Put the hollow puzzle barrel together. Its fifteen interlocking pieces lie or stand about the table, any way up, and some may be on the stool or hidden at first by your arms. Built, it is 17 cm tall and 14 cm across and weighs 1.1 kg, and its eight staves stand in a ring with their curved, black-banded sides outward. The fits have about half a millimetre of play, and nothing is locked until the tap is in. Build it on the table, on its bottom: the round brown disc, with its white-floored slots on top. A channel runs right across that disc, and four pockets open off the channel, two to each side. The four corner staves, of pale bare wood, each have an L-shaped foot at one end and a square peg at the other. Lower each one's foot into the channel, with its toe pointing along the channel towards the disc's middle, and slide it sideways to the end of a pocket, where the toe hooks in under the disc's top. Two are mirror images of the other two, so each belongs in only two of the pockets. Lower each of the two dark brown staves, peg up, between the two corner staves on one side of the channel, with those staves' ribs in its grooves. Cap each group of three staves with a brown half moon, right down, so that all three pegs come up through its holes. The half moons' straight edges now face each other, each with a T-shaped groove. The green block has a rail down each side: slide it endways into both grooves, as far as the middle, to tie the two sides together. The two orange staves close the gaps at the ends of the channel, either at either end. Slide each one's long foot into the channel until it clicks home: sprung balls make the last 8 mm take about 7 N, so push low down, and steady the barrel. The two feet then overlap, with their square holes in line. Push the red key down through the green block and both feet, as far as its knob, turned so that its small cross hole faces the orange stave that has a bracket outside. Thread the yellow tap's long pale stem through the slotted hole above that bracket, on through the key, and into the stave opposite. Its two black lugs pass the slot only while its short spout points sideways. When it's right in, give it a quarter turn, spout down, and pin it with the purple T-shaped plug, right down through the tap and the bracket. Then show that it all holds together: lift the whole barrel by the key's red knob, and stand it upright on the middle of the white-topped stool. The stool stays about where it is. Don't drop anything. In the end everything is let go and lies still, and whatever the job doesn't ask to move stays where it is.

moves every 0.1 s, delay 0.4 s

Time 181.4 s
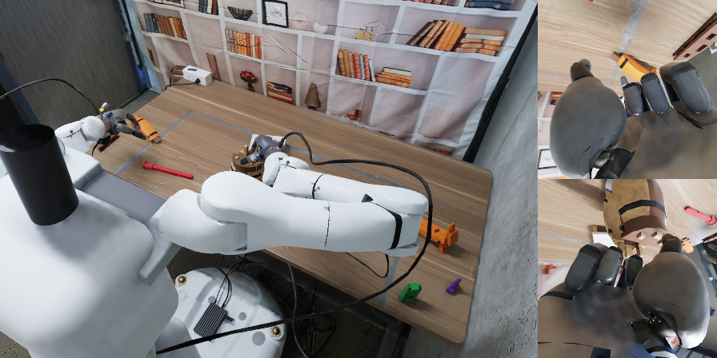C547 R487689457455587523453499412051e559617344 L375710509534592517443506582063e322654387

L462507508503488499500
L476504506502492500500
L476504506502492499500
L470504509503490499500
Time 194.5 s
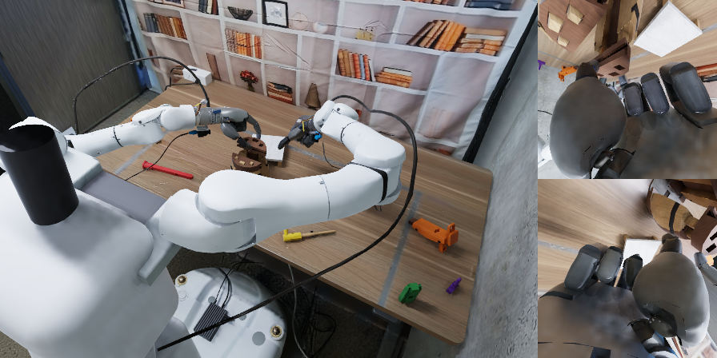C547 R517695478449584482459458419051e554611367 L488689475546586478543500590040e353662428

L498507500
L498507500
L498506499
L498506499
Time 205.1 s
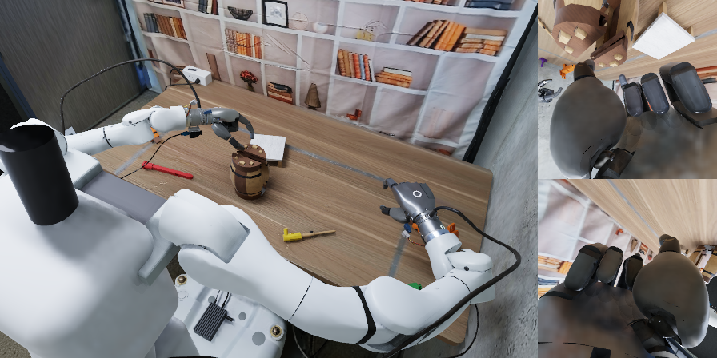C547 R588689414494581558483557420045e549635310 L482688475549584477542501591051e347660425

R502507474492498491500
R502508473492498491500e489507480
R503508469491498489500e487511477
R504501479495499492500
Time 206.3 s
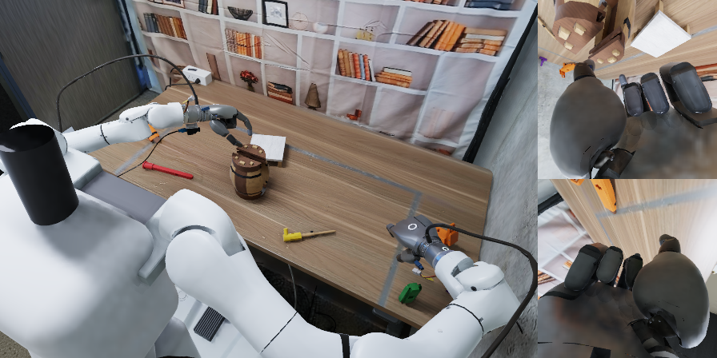C547 R592699380528592526508525403045e539630287 L481686475549584477542500591051e346659425

R501505480494499493500
R501504485495499494500
R500503488496499495500e495492492
R500502490497499496500e497491493
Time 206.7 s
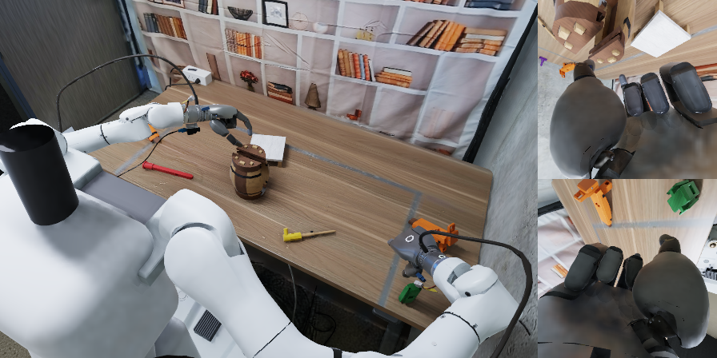C547 R593702369539590517513513402045e536630282 L481686476549584477542500591051e346659425

R500502491497499497500
R500502493498499498500
R501502494498499498500
R501502494498499497500
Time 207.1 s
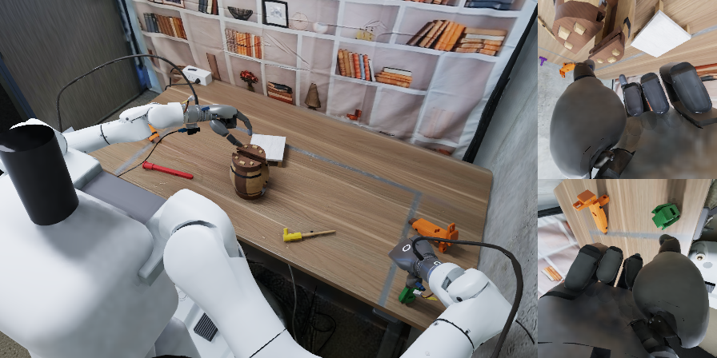C547 R594704364545588512514506401045e533629278 L481685475549584477542500591051e346659425

R501501494498499497500
R500500496
R500500500
hold
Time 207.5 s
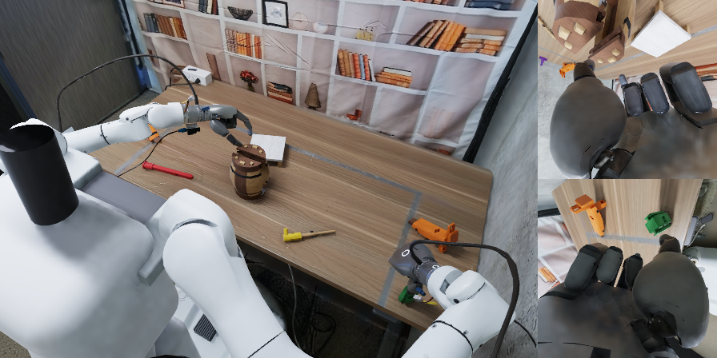C547 R594705361548587510516502401045e532628277 L481685475549584477542500591051e346659425

hold
hold
R505509503500502499500
R510517504500503499500
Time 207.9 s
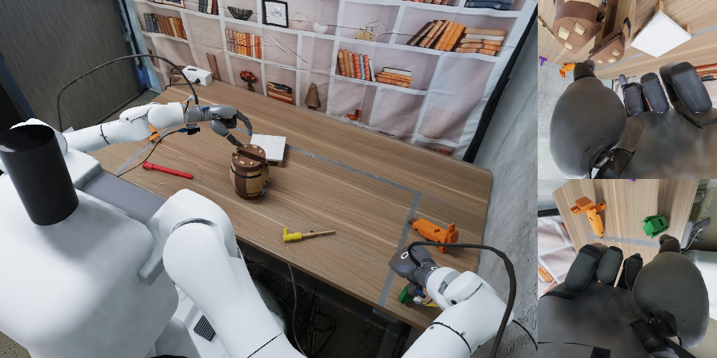C547 R594705360549587509516501401045e531628276 L481685475549584477542500591051e346659425

R507513503
R507512503500502500500
R508513503
R507512502
R506510502
R506508502
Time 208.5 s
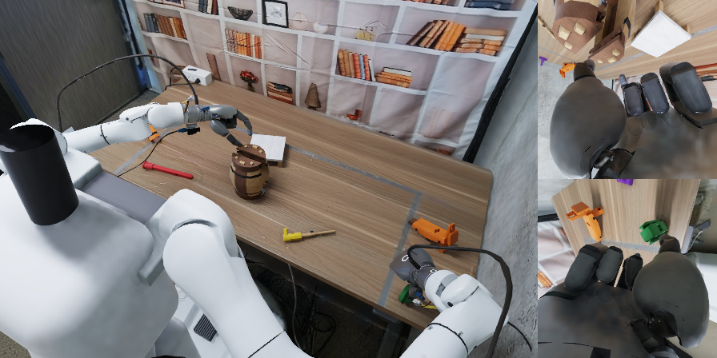C547 R597710361551586507513500401045e533629278 L481685475549584477542500591051e346659425

R505507501
R505506501
R504506502
R504506502
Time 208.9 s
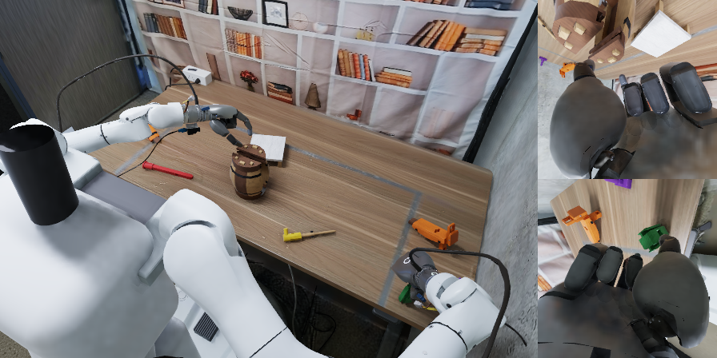C547 R600715361550586506512500401045e534630280 L481685475549584477542500591051e346659425

R504505501
R503503501500500500460
R502501501500501500460
R501499501501500500484
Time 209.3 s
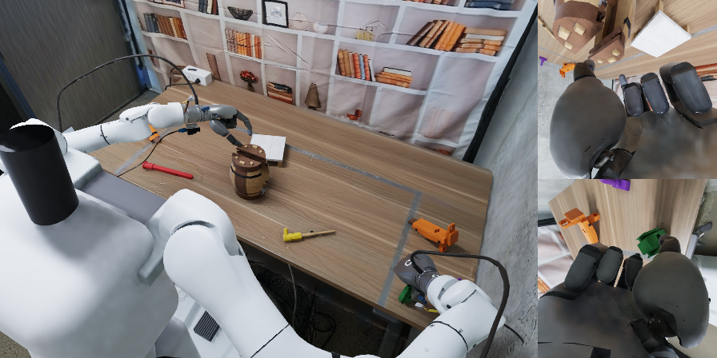C547 R601717361550586506512500401045e535630281 L481685475549584477542500591051e346659425

R500499501501500500484
R501500500500500500484
hold
hold
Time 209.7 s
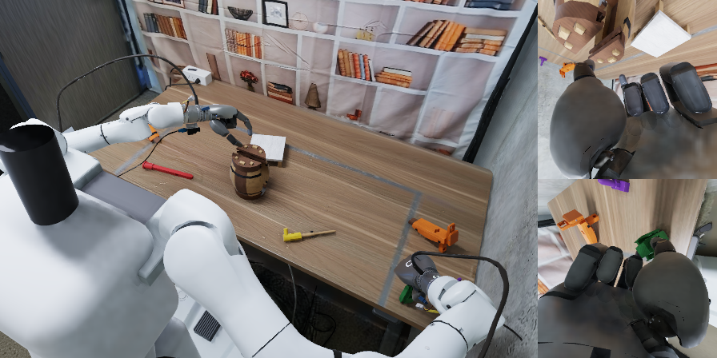C547 R602718361550586506512500401019e536630282 L481685475549584477542500591051e346659425

hold
hold
R500486501 L503498499498499497491
R500472501 L507495497497499495491
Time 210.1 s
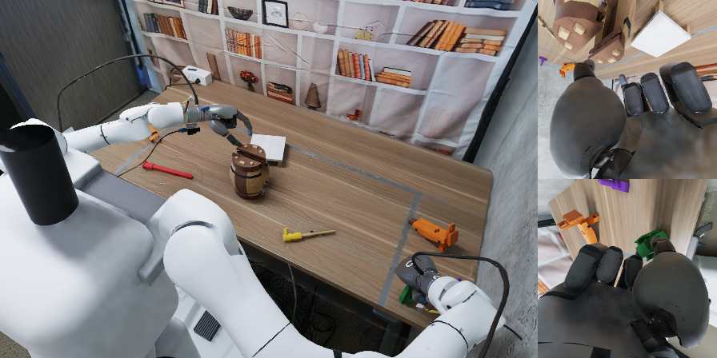C547 R602718361550586506512500401019e536630282 L481685475549584477542500591051e346659425

R495467510500502504490 L509494497496499493500
R489471518500505509490 L510492496495498492500
R492480516500503507490 L506496498496498495500
R493484518500504508490 L507495497496499495500
R487486522499506513490 L509492497495499493500
R489488520499504510490 L508494498496499494500
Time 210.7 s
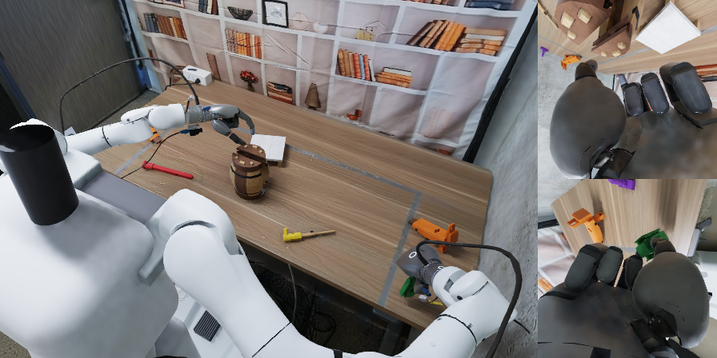C547 R599708365544590504508501400019e537628283 L484683474557578474540501591045e348662424

R490489519499504510490 L508494498495498494500
R485489522498506513490 L511492496494498492500
R489491518498504510490 L509494497495498493500
R489492517498504510490 L509494497494498494500
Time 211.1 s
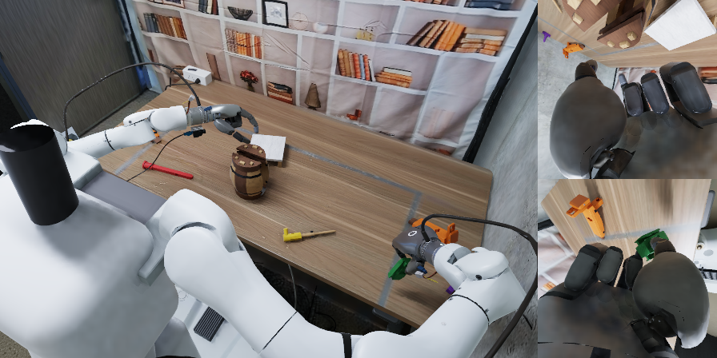C547 R595701374532595502502502400019e542625289 L488680473563572470539504592045e350665422

R485492519498506514490 L511491496493498493500
R488493517498504510490 L509493497495498494500
R490494515497505510490 L509494497495498494500
R485491520498506514490 L511492497493497493500
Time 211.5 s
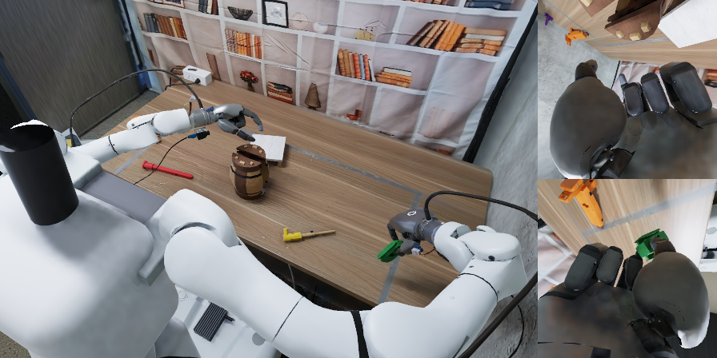C547 R589696382515599499494500400019e546620296 L492677471570563466538507592045e353668419

R489490520500504510490 L509493497494498494500
R490488522500504509490 L510494496494498494500
R486486526499506513490 L512492496493497493500
R487489521499504510490 L510493496494498495500
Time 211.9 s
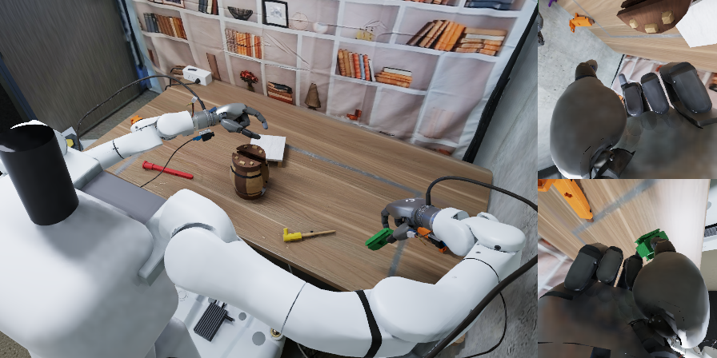C547 R583692390496600497487496401019e549618302 L497673470577553464536512593045e357672417

R488488522499504510490 L510494496494498495500
R484486526499505513490e504509509 L512492496492497493500
R487488521500504510490 L510494495493498495500
R486488522501504510490 L511494495493498496500
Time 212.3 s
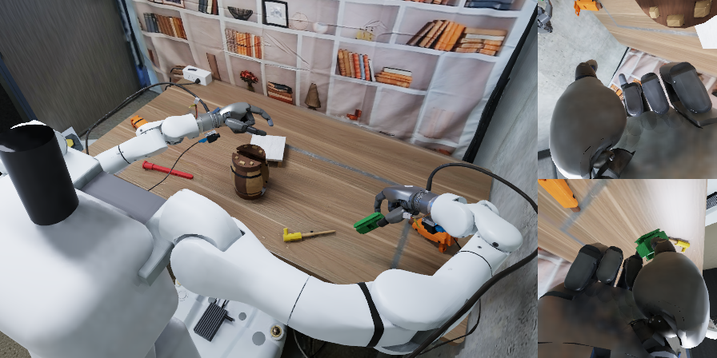C547 R578687399481598497481493402019e550621307 L501670468582543462534516593045e361675414

R484486526500505513490e500519507 L513491495492497494500
R486489521499504511490e499523506 L511491494494498495500
R485486524501504511490 L511493495494499495500
R484481528501506513490 L513491495492498495500
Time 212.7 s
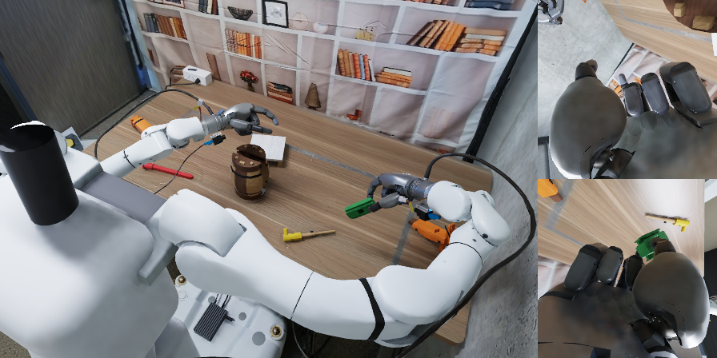C547 R573682408465594498475488404019e551625310 L505668467586533462532523592045e366678411

R486486522500504510490 L511493495493498496500
R485489520500504511490e497522508 L510491495494498496500
R483486525500505514490e496526509 L512490496493498495500
R485486522501504511490 L510493495494499496500
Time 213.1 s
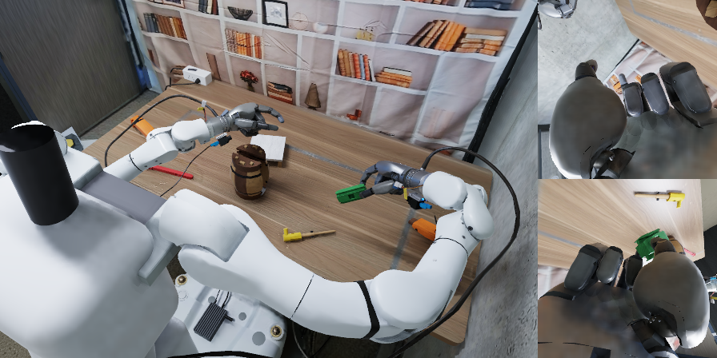C547 R568678416451587499471483406019e551631312 L510664465589524461532528591045e371680409

R486483523501504510490 L509494496494499497500
R483484526500506513490 L509494497493498497500
R485489520500504511490 L508494497495498498500
R485489520499504511490e498513509 L504498498
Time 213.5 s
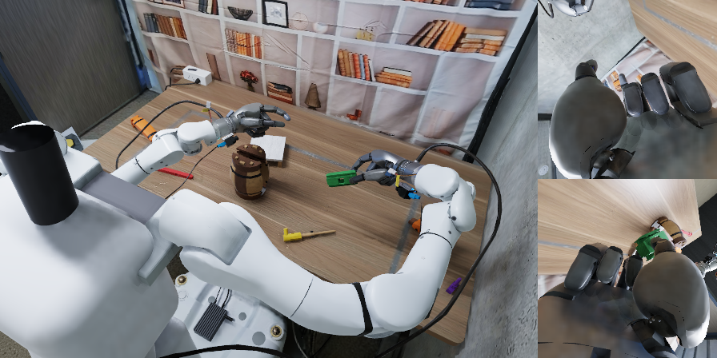C547 R561673425436577503467476409019e550637315 L515660463591514462532535588045e378682405

R483486526499505513490e497514510
R485486521501504510490
R487487518501503509490
R487489518499504510490
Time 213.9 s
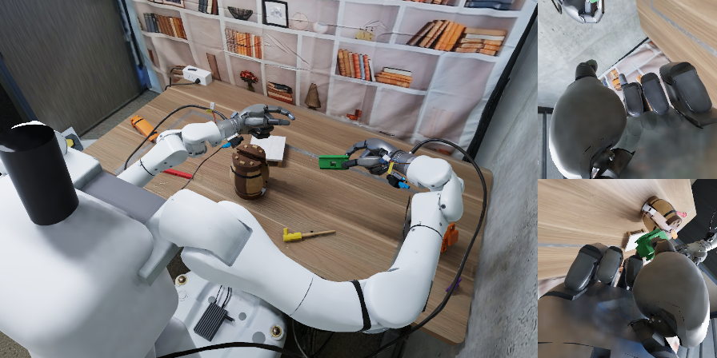C547 R556668434424565508464469412019e550640317 L518658462592509463531540586045e381683404

R487490517500503509490
R490491513500502507490
R492494511500502506490
R493494509500502504490
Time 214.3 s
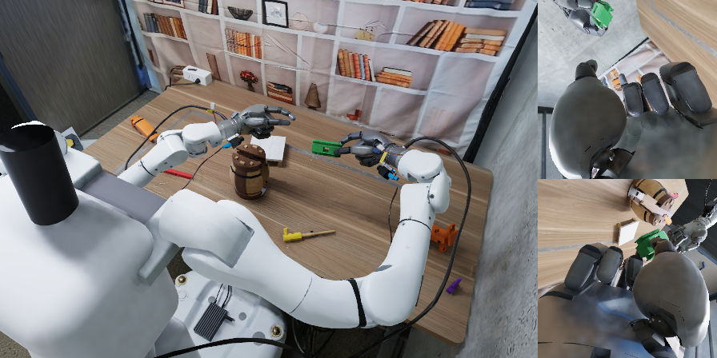C547 R551664442416553513464463414019e550643320 L518658462592509463531540586045e381683403

R493495507500501504490
R494496506500501503490
R495496507500501503490
R495496506500501503490
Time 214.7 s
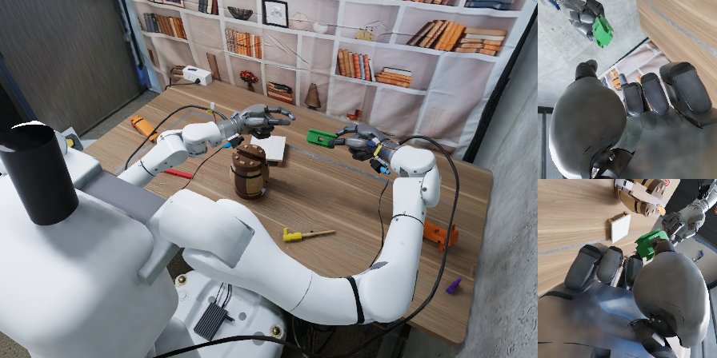C547 R548661447412546515464460416019e549645322 L518658462593509463531540586045e381683403

R495496506500501503490
R496497504
R497498502
R498499501
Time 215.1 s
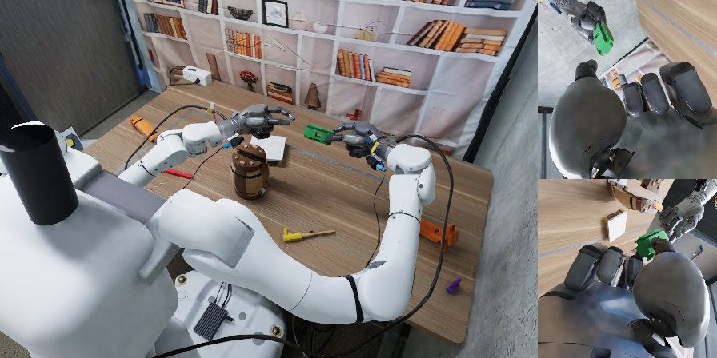C547 R546659449411542517464458417019e549645323 L518658462593509463531540586045e381683403

hold
hold
L509501496
L517502493499500499500
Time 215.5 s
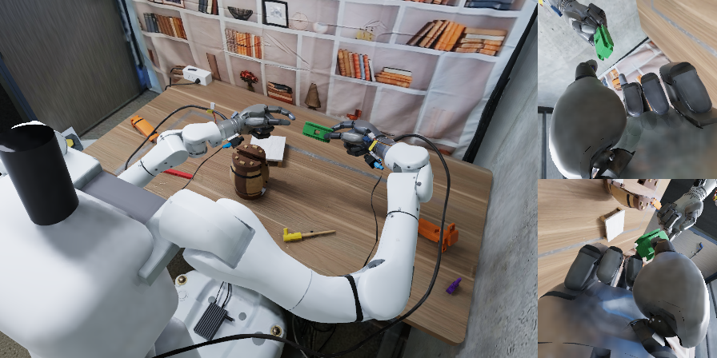C547 R545659450410541517465457417019e549646323 L518658462593509463531540586045e382683403

L514501493
L512501494
L513501496
L513501494
L510501496
L508501497
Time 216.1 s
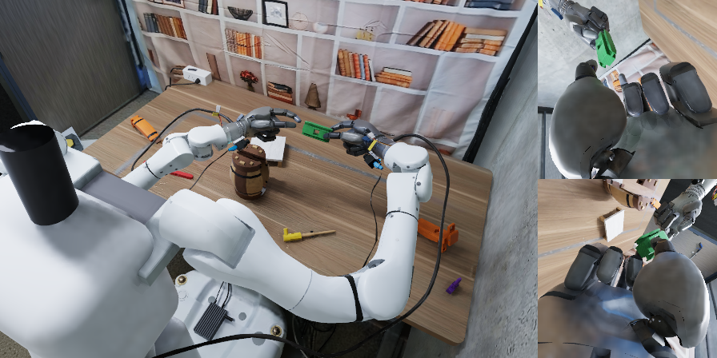C547 R545659450410540517465457417019e549646323 L523659460593508463531541586045e385683403

L508500497
L507500497
L507500498
L507501498
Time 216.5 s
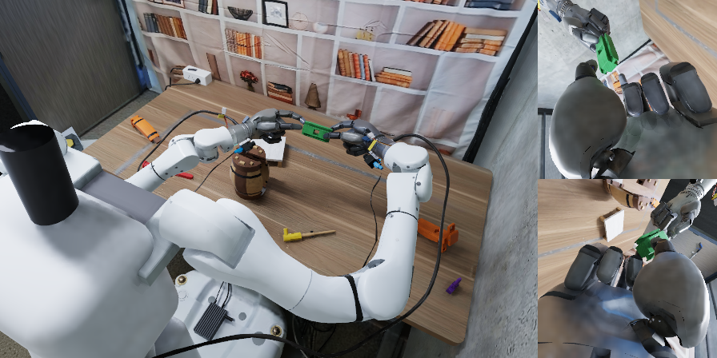C547 R545659450410540517465457417019e549646323 L527659458593508463531541586045e388683403

L506500498
L503500499500500500460
L501500500500500500460
L501500500500500500484
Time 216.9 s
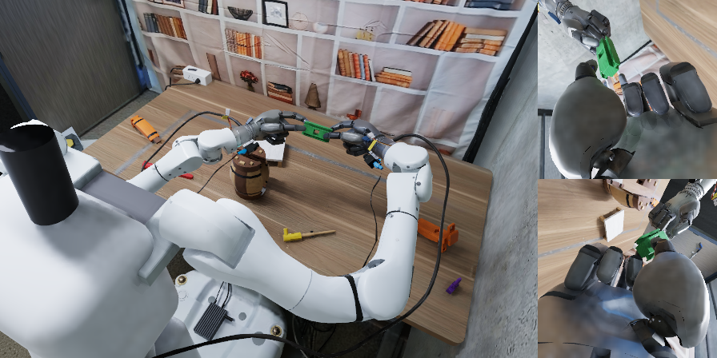C547 R545659450410540517465457417019e549646323 L530660457593508463531541586045e390683403

L501500500500500500484
L500500500500500500484
hold
hold
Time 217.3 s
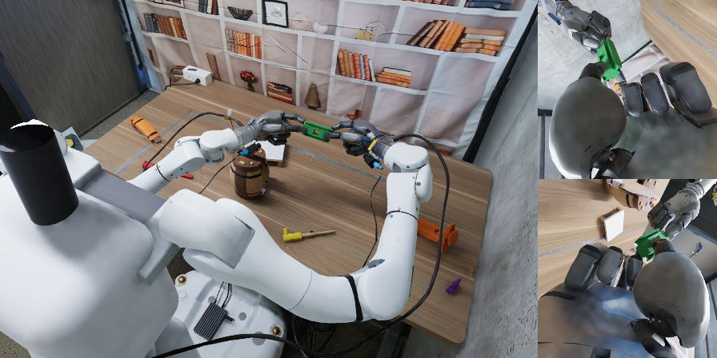C547 R545659451410540517465457417019e549646323 L530659457593508463531541586019e391683403

hold
hold
R500500500500500501526
R500500500500500501526
R500500500500500500518
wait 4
L492496503497502503490
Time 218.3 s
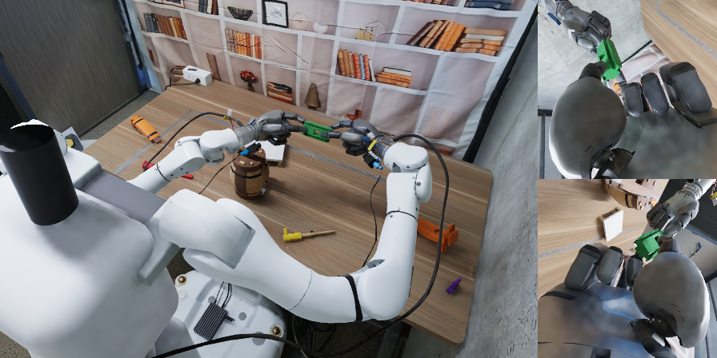C547 R545659451410540517465457417039e549646324 L530659457593508463531541586019e391683403

L483492506494503506490
L473485513492503508490
L468484515491504509490
R511495497 L465487517490503509490
R521490494 L463490519490502509490
R518490496 L476492514494501506490
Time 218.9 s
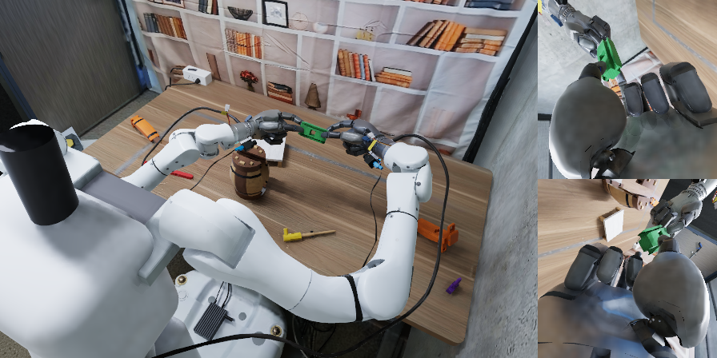C547 R545659451410540517465457417039e549646324 L525659457590511458531551580019e390682407

R493497494497501501500 L478496514495500505490
R472504491494502501500 L475502509491502507490
R469507489494501500500 L475503513492500507490
R467509492493500501500 L475501515493499506490
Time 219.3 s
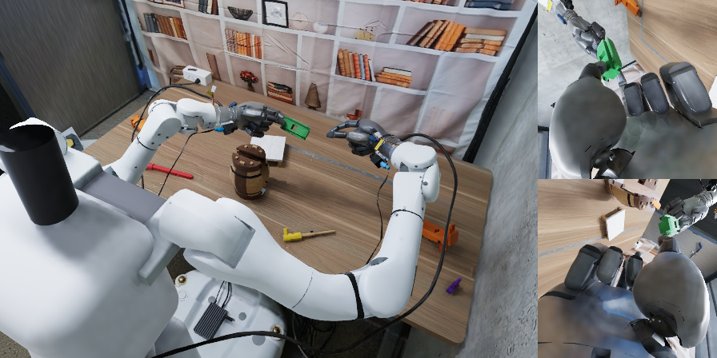C547 R551657449410540518464457417039e550644323 L512656462586516452527565571019e389679415

R465510495492501501500 L474504511491500506490e463476536
R462509496492501501500 L468510521492498508490e459472536
R462509500492501501509 L465512525491497508490e462473529
R462510504492501501509 L467512525492496508490
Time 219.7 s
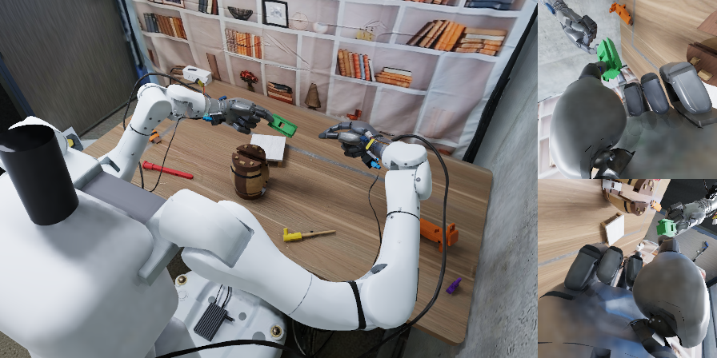C547 R542657447410541517463451421039e549642318 L505658463584517448524575562019e386675421

R463509505492501501505e500507511 L471511519492497507490
R464507509492501501500e501509519 L471512516491497506490
R464506513492501501500 L469514517490497506490
R464505514492500501500 L470515516490497506490e474480508
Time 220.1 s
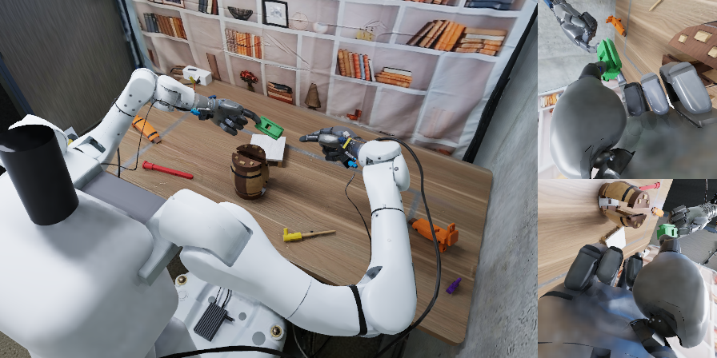C547 R526662447410542515461441430046e549641317 L493662467582516445516586548019e372666432

R465505516492500501500 L470517516490496505490
R466505518492501501500 L469519515490495505490
R466505518492501501500 L469520512490496504490e474483500
R466505519492500501500 L470523513490496504490e472481499
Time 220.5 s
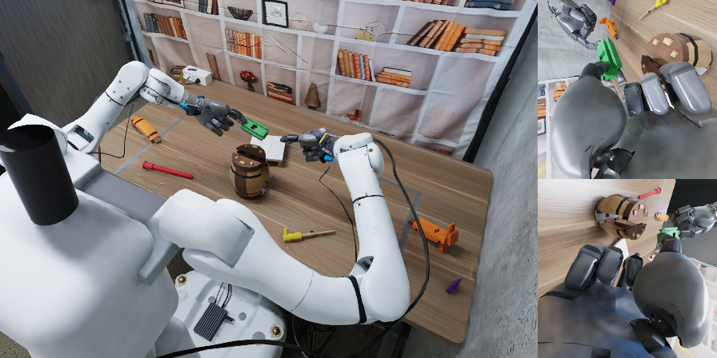C547 R513667451410542512460432439047e550644325 L482667471582514444508593535019e363659436

R466505520492501501500 L470526512490495504490
R468505520493501501500 L472526509490495503490
R467505520492501501500e491498543 L474527508491496501490e477486494
R469507522492501501500e492491543 L474528509492496501490e476482495
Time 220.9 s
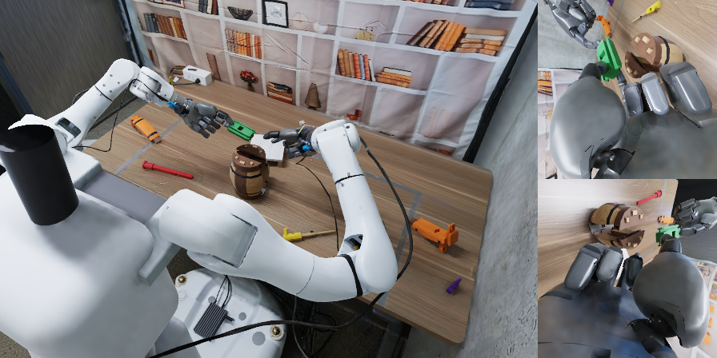C547 R501670458410543509459424449047e548648341 L470673476584510447502598522019e354654436

R472507522492501501500 L473531509492495503490
R474507524492502501500 L478529506493496502490
R474508526491502501500 L482525504494497500490e488490496
R476507526492501500500 L484523504494497500490e488488497
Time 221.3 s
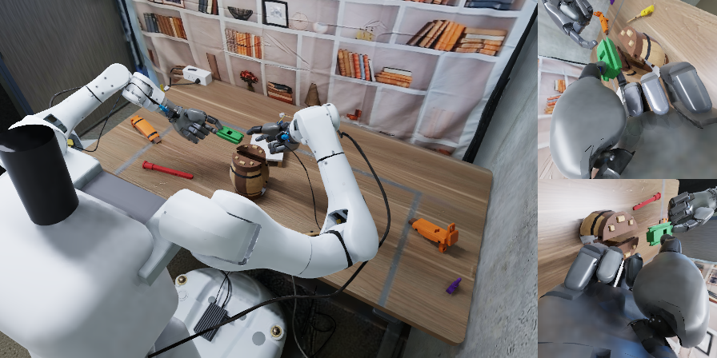C547 R489674466410543507458419460047e544649358 L460683479587505451500600510019e346649434

R479508528492501500500 L491521501496498501490
R480508530492501501500 L501515498
R481507530492502501500e482473536 L506511495499499500490
R484506530493502500500e482467535 L504507496
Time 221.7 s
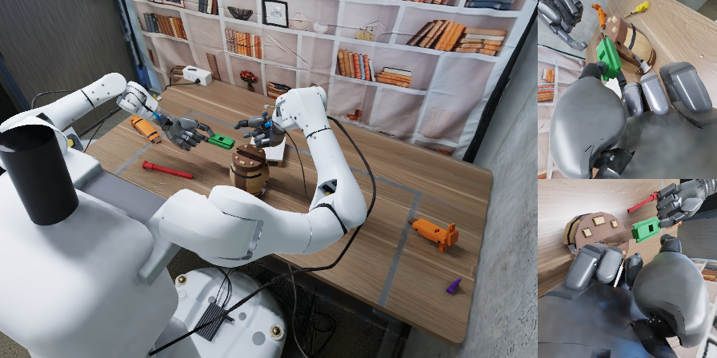C547 R480677475409542505459414470047e540644372 L454691481589501455499600502019e342646433

R490506531494502499500 L502502497e497493502
R492505527495501500500 Le497490503
R492503521496501500500
R495502517497501500500e486474517
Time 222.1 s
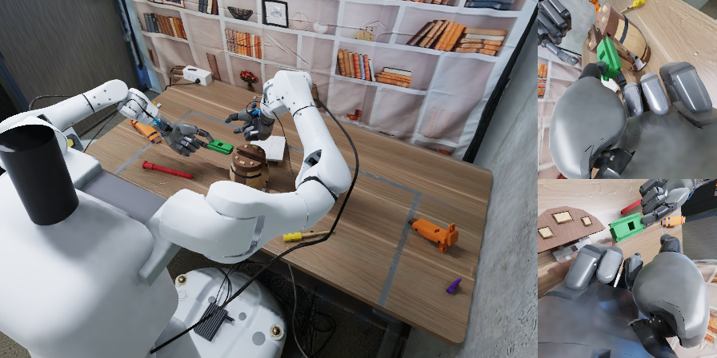C547 R471680487409541502459411481047e531635388 L454697481590501457498600499019e341645432

R496501514498500500500e489475513
R501503512498500498500
R499502509
R497501508499501500500
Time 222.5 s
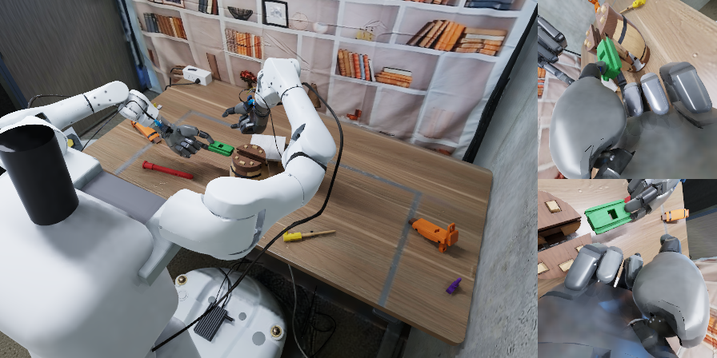C547 R467682496408540500460409487047e524625397 L454697481590501457498600499019e341644433

R497501508
R497501508499500501500e488485508 Le498493502
R497500508498500501500e487483508 Le498493502
R502501506
